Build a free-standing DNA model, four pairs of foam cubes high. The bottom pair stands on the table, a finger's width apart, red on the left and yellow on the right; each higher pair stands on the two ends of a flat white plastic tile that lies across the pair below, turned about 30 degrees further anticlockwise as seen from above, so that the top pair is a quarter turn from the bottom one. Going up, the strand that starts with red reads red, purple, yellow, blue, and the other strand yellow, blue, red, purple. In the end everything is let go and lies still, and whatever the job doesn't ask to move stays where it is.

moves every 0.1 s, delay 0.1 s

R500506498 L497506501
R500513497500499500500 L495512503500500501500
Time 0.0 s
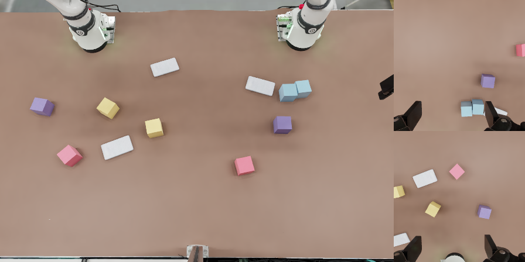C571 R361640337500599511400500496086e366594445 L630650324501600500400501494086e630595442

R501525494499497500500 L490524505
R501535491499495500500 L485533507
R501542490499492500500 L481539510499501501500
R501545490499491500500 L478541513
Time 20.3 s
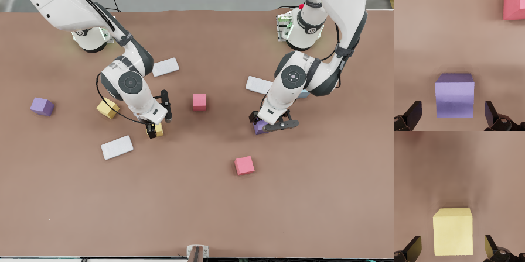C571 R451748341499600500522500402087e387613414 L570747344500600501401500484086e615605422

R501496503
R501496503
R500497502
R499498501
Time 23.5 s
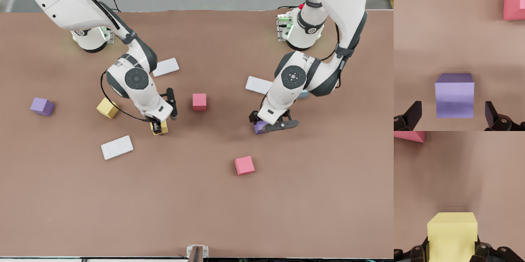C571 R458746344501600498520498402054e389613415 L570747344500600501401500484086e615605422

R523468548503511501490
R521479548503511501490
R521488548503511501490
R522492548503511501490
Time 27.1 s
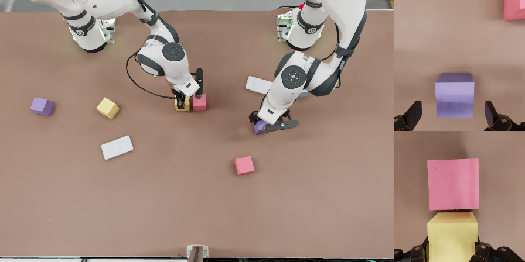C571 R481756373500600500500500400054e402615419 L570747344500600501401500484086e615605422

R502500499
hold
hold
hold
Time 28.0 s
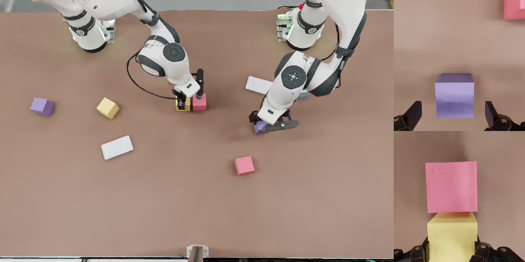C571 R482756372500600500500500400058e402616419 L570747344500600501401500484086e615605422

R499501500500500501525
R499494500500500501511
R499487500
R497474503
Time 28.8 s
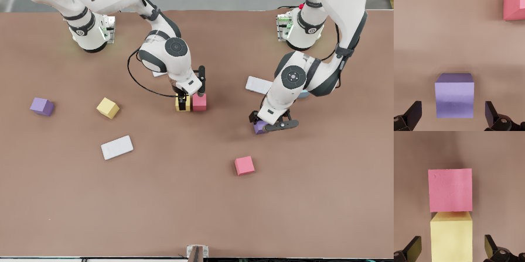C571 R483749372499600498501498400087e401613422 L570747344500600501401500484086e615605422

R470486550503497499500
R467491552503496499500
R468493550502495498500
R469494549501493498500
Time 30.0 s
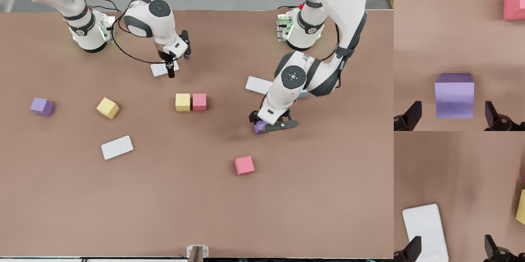C571 R467749411498600500518501402087e392600441 L570747344500600501401500484086e615605422

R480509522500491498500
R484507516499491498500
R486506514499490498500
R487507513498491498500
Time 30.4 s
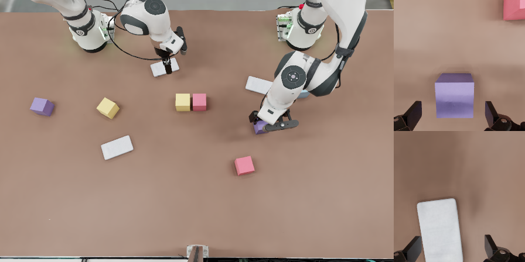C571 R463753418498600501524502403087e392599442 L570747344500600501401500484086e615605422

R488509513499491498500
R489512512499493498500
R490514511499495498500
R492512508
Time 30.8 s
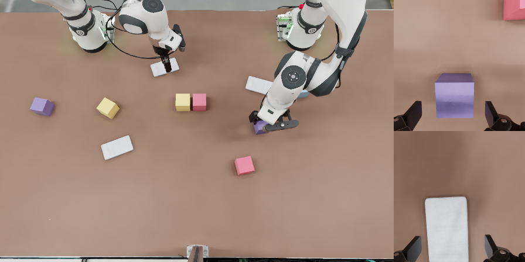C571 R461756421499600500532500405087e392599442 L570747344500600501401500484086e615605422

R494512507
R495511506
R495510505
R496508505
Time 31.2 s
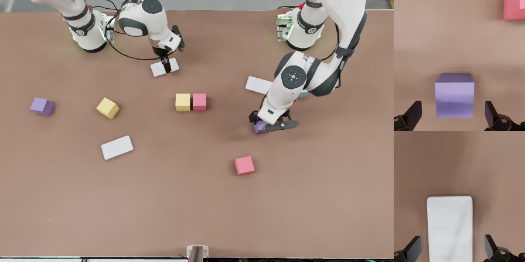C571 R460759422499600500533500406087e394601440 L570747344500600501401500484086e615605422

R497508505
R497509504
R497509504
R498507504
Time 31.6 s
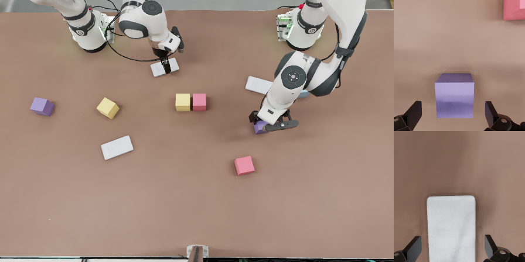C571 R459762423499600499533500406087e396602438 L570747344500600501401500484086e615605422

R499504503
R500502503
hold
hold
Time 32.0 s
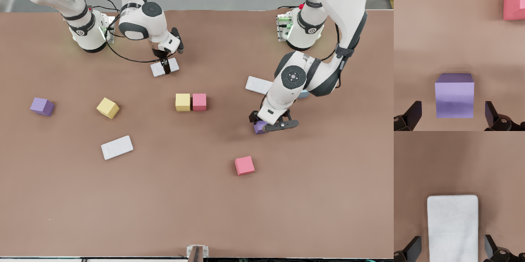C571 R458763423499600500533500406087e397603437 L570747344500600501401500484086e615605422

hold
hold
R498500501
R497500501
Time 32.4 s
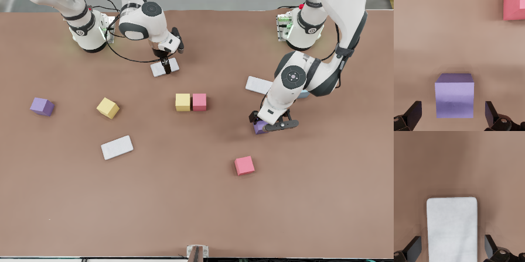C571 R459763423500600500533500406087e397603437 L570747344500600501401500484086e615605422

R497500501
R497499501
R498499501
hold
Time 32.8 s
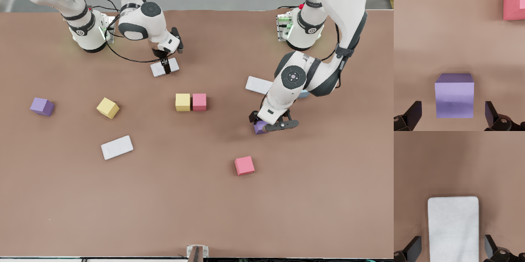C571 R459764424500600500533500406087e397603437 L570747344500600501401500484086e615605422

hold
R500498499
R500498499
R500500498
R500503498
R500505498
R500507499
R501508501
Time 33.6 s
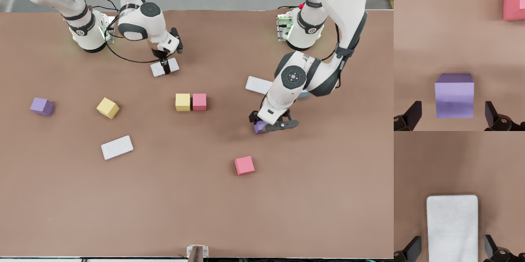C571 R458764423500600499533499406087e397603437 L570747344500600501401500484086e615605422

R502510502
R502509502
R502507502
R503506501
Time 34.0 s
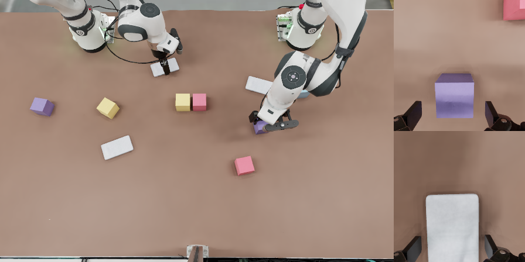C571 R458765423500600499533499406087e398603437 L570747344500600501401500484086e615605422

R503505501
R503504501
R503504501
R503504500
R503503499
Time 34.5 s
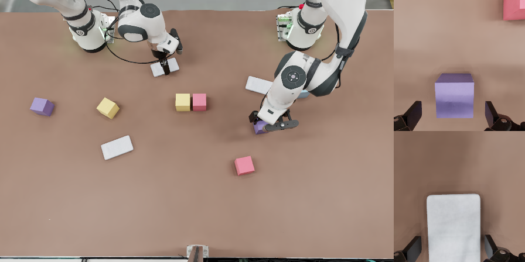C571 R458765424500600499533499406087e398604436 L570747344500600501401500484086e615605422

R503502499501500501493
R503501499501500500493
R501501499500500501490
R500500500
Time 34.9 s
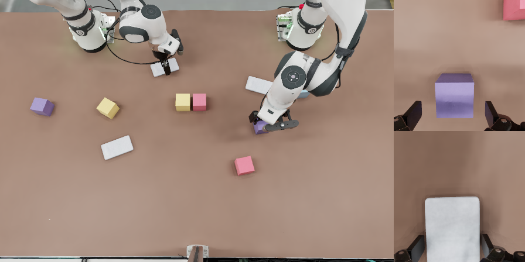C571 R459766424501600500533500406080e399605436 L570747344500600501401500484086e615605422

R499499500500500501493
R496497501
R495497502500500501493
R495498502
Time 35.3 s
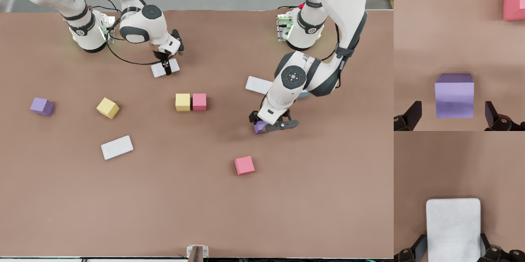C571 R460766423501600500533499406074e399605435 L570747344500600501401500484086e615605422

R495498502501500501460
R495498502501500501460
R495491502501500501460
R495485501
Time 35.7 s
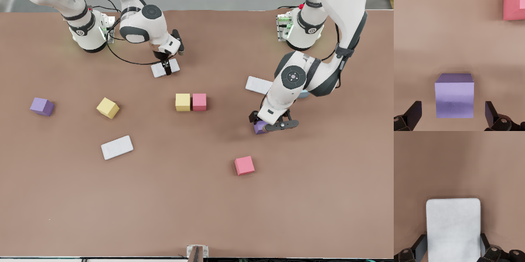C571 R460766423501600500533499406074e399604436 L570747344500600501401500484086e615605422

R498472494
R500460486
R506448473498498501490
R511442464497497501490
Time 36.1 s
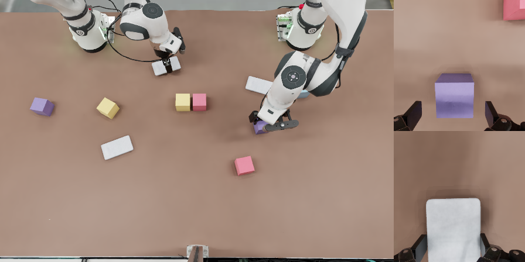C571 R462761423501600503532502405074e396603437 L570747344500600501401500484086e615605422

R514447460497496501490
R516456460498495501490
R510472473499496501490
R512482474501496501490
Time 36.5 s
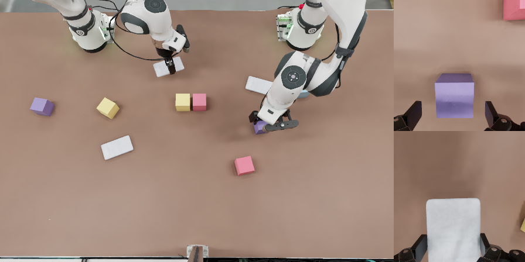C571 R467748413501600500534499406074e390598443 L570747344500600501401500484086e615605422

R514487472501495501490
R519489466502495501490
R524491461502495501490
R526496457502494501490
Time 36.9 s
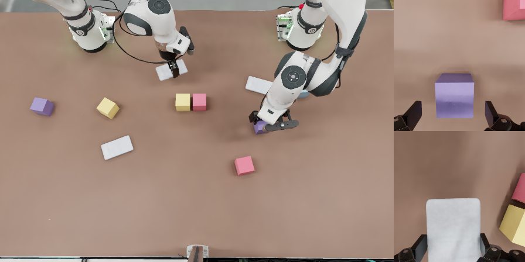C571 R472742404501600499537498407074e390599441 L570747344500600501401500484086e615605422

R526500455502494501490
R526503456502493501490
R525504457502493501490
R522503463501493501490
